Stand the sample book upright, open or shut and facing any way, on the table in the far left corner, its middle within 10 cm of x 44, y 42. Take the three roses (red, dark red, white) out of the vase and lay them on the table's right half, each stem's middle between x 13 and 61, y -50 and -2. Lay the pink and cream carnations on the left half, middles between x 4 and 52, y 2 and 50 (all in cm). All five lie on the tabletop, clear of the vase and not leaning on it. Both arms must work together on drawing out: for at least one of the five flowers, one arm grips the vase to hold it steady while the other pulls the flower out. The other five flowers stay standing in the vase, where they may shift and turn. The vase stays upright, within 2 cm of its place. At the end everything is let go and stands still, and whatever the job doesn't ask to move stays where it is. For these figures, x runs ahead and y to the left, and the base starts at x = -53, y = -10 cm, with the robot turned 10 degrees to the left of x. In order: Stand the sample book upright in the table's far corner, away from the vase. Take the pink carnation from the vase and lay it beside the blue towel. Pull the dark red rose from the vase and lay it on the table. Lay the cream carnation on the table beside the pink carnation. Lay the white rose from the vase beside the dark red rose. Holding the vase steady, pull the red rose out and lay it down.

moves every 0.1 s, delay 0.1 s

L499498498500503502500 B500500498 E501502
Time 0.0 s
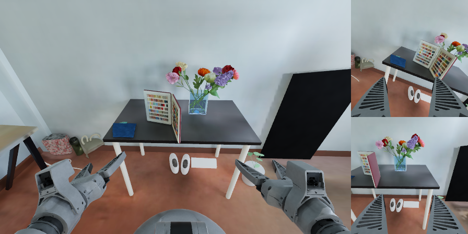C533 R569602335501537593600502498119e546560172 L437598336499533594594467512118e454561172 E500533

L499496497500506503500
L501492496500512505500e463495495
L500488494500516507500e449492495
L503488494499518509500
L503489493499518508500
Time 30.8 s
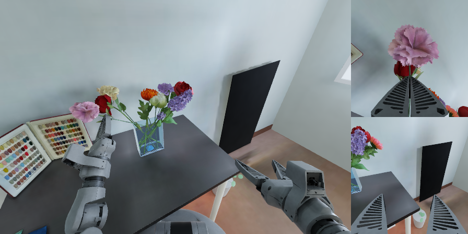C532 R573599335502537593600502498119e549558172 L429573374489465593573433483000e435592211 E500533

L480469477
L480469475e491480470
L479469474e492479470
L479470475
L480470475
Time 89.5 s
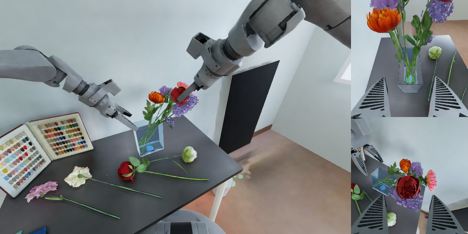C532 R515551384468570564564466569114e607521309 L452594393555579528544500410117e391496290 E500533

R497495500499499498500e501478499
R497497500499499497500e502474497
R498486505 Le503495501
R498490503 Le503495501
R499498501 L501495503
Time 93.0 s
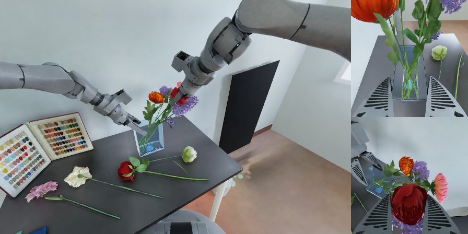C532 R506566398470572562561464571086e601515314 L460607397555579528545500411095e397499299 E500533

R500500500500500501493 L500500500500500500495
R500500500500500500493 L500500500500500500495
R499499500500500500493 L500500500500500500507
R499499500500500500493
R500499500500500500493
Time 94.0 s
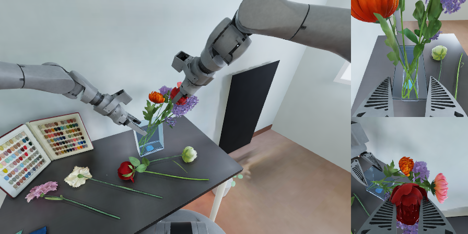C532 R506566398470572562561464571059e601515314 L460607397555579528545500411095e397499299 E500533

R500500500500500500495
R500500500500500500495
R503495500500499500507
R506491500
R511482504501499498500e505482495
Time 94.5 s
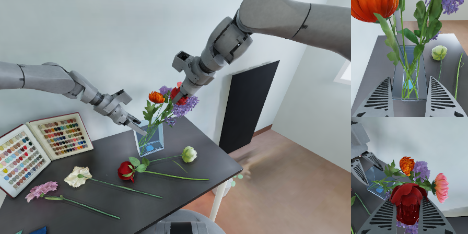C532 R506565398469573562560465571059e601514313 L460607397555579528545500411095e397499299 E500533

R513476507501498497500e504477495
R513470511502498498500
R513473512501498498500
R511473513500498497500
R508475513500498497500e495474498
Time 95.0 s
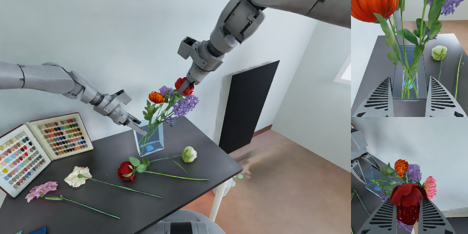C532 R512555401470574560556463574059e602506312 L460607397555579528545500411095e397499299 E500533

R504482509e498476495
R503480509501499499500
R503483509
R504488508500499498500
R504492506e497483496
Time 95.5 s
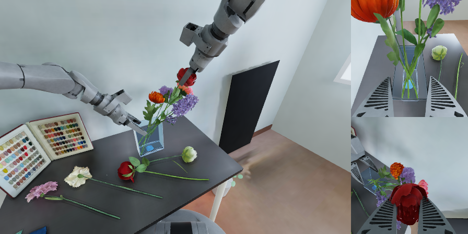C532 R514546405470575559553462576058e600497311 L460607397555579528545500411095e397499299 E500533

R503493505e498482494
R499486505501499500500
R499490504
R501494505
R502495505500500499500
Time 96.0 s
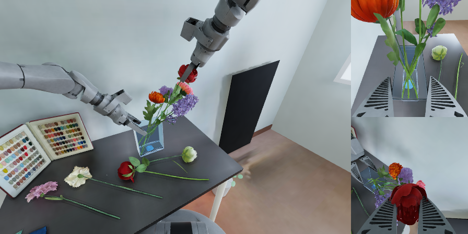C532 R515543406470576557552462577058e599491309 L460607397555579528545500411095e397499299 E500533

R502495505e497486496
R502497503e499488495
R498492502501499500507
R499497501
R500499502
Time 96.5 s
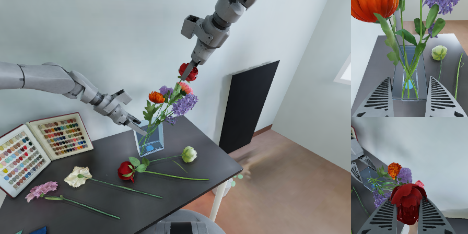C532 R515542407471577557551463577057e598488308 L460607397555579528545500411095e397499299 E500533

hold
hold
hold
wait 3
R503496502
R505492504
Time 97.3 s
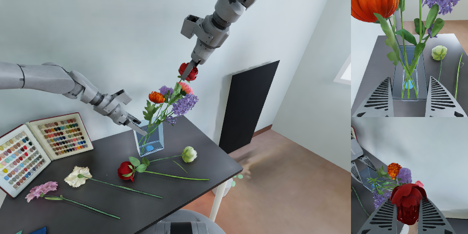C532 R516541408471577557551462577057e597487308 L460607397555579528545500411095e397499299 E500533

R508484507499499499500
R511479510498498497500
R510476512498498497500
R508476513498498498500
R508476514497498498500
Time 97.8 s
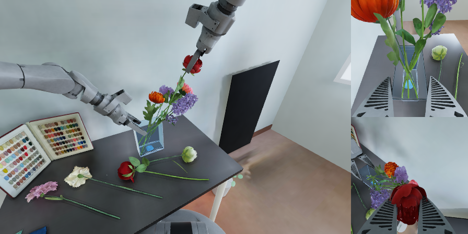C532 R521534412472580553547464580057e593483308 L460607397555579528545500411095e397499299 E500533

R508477514497498498500
R507476514498498498500
R508477514498498498507
R509476511
R509476508
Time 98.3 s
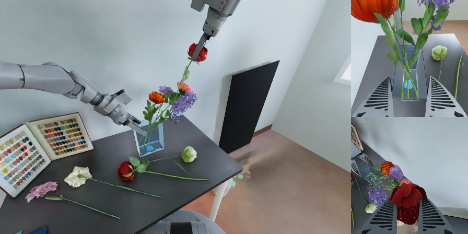C532 R526523418474584547543467584056e583478310 L460607397555579528545500411095e397499299 E500533

R509476506
R509476506
R506480505
R504485504
R502493502
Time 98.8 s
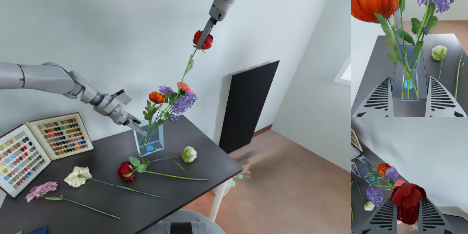C532 R531512421473584548543466584056e576477311 L460607397555579528545500411095e397499299 E500533

hold
R500503500
R500503500
R500503500
hold
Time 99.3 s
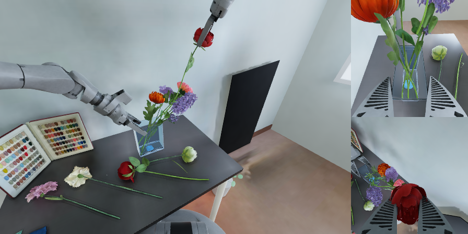C532 R531511421473584548543466584056e574477311 L460607397555579528545500411095e397499299 E500533

hold
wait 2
R492494496e490499501
R486488493e484496500
R486485480
R491483470
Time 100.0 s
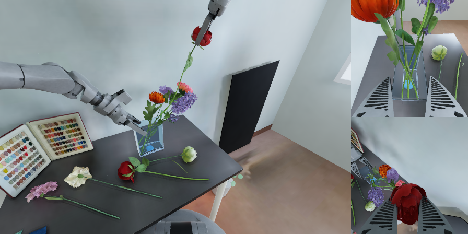C532 R529509419474584547543466584056e574476310 L460607397555579528545500411095e397499299 E500533

R496483472
R503485471
R507488466
R509488466
R513493468499501501500e526486475
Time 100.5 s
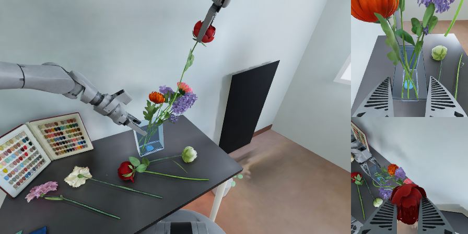C532 R529505404474584547543466584056e585468301 L460607397555579528545500411095e397499299 E500533

R516498468499503501500e526488474
R518498469500504500500
R522507475499506501500
R525515482498507502500
R525518484497508502500
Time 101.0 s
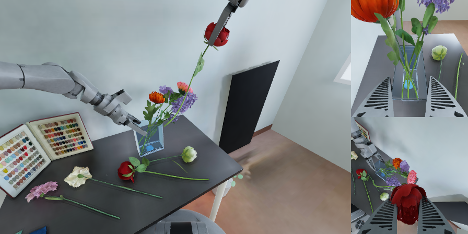C532 R538508390477585547549469581056e597465291 L460607397555579528545500411095e397499299 E500533

R516510489498505501500e511498488
R515512491499506501500e511498487
R519515491500508502500
R525522488498509502500
R516514492498506502500
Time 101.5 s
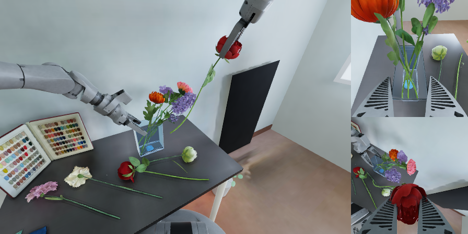C532 R549518385481586547561473575056e605467286 L460607397555579528545500411095e397499299 E500533

R513515493498507502500e509500489 L500500500500500500525
R517522493498509503500e513502486 L500500500500500500525
R518517496500509503500 L500500500500500500515
R517521497500509504500
R518527497499511504500
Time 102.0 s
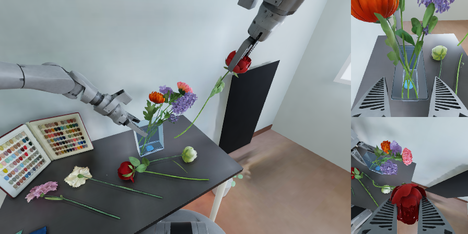C532 R558529382484587546573478565056e612470282 L460607397555579528545500411117e397499299 E500533

R515522498500509504500e511502484
R512521501501509505500e511501482 L497497499
R509519503502511506500 L495493497
R509521503501511506500 L494491497
R508525504501511506500 L490487495
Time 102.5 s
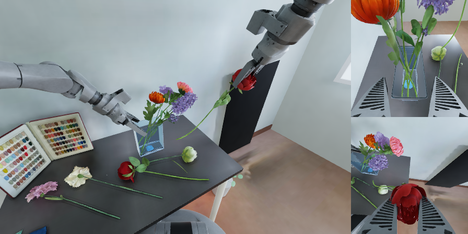C532 R566544381487587548585486550056e619475276 L460605397556578528545499411117e396498297 E500533

R506529505502512507500 L486483493
R504525505502510507500 L487483495
R501525505502510508500 L483481494
R501529506502512509500 L478479490
R500526505501510507500 L480481492
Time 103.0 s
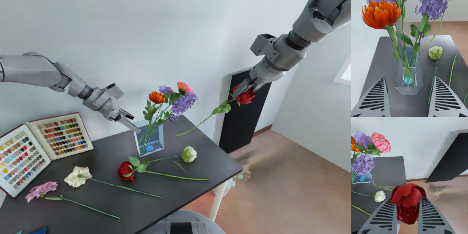C532 R570559383487584553595495531056e626484272 L453597393556578527545499411117e392496292 E500533

R498527505502510508500 L479480491
R497532505502512509500e511532496 L475478488
R496527503501510508500 L479480491
R495529502501510509500 L484484494
R494533503502512510500 L486487494
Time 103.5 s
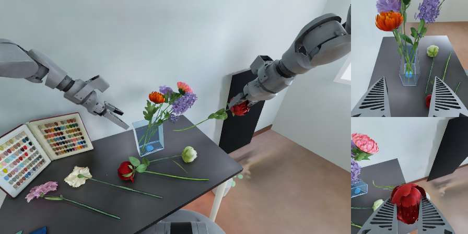C532 R570573385487580558599507513056e630497270 L443588388556578528545499411117e388494283 E500533

R495527503502510508500 L488491495
R494527502502510508500 L493496498
R494532502503512509500 L497499499
R494529499502509508500
R493529497501509509500 L498500499
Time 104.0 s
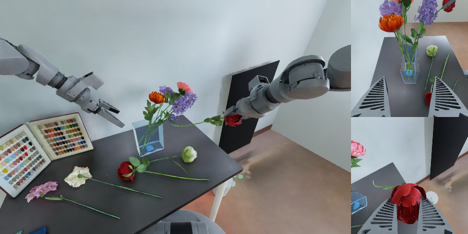C532 R567588387487576564598521494056e633509268 L440585387556578528545500411117e386494280 E500533

R492532498502511510500
R493529497502509508500
R492530494501509508500 Le503493502
R490533494502511510500 Le504492502
R492526495502508507500 L502490506
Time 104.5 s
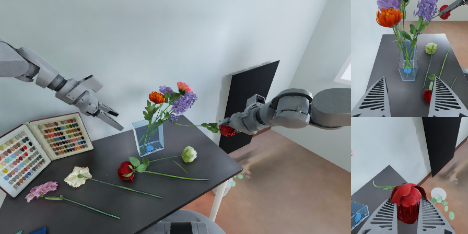C532 R563602386488571569591537479056e633517269 L439587386555579527545499411117e387494280 E500533

R491527492501507507500
R488529493503509509500 L500502499
R491525492501507507500 L500502499
R490528488500507507500
R488528490502509510500
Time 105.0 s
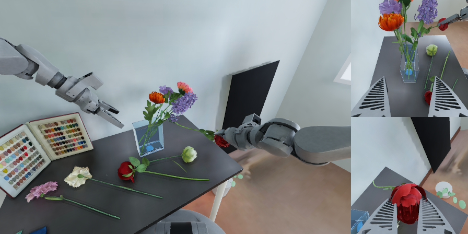C532 R559615383489567574581549468056e631523275 L440585386555579528545499411117e387492280 E500533

R490529487501507508500 Le504493503
R491530486501507507500 Le504492503
R489526489502507507500 L500493504
R491528486501506506507
R493520490500504505500e495527498 L499503499
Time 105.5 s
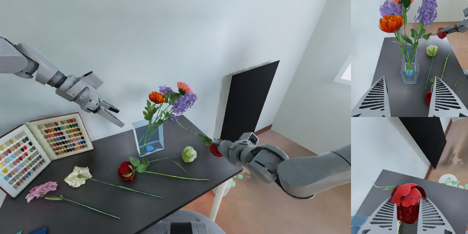C532 R555627379490562578568561460056e627534282 L440584387555578528545500411117e388491281 E500533

R496517494500502503500e498523493 L499503499
R500519495
R500515497500501501500
R499508500
R499507500 Le504493503
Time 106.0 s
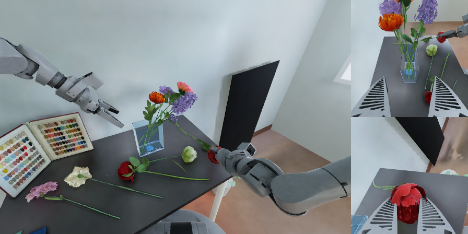C532 R553635376490562578564564458055e625543282 L440585387555579528545500411117e388490281 E500533

R499504502e500512493 Le505492503
R500504502e500513490 L500494503
R502511496
R500507499 L499503498
R498502502 L499502499
